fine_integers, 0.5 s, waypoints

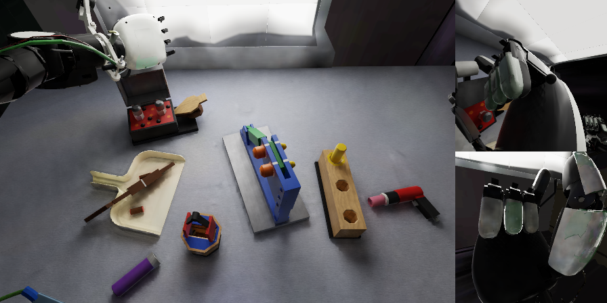R 408 -247 292, 15 54 83, -99 8 13, 23, tips 47 96 69, 48 48 72, 23 73 8, 36 71 -7, 49 71 -22. L 694 241 126, 45 21 -87, 45 -89 2, 24, tips 28 -98 75, 28 -46 78, 18 -73 13, 35 -70 1, 50 -70 -13. Camera 166 30 500, 57 2 -82, -2 -100 -4
40768,-24690,29163,-3379,5665,14822,2279,4702,9591,6896,4761,4784,7152,2318,7273,841,3630,7136,-728,4903,7122,-2166,69422,24127,12609,-28614,-6872,-7642,2429,2773,-9829,7539,2768,-4594,7801,1777,-7317,1259,3471,-7011,122,5039,-7040,-1321

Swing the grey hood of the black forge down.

40765,-24681,29161,-3379,5679,14824,2853,4702,9521,6881,4754,4865,7125,2320,7273,842,3630,7136,-728,4900,7122,-2169,64556,22927,15002,-28868,-6942,-6561,1089,2771,-9839,7541,2768,-4592,7802,1777,-7317,1259,3473,-7011,124,5043,-7040,-1316
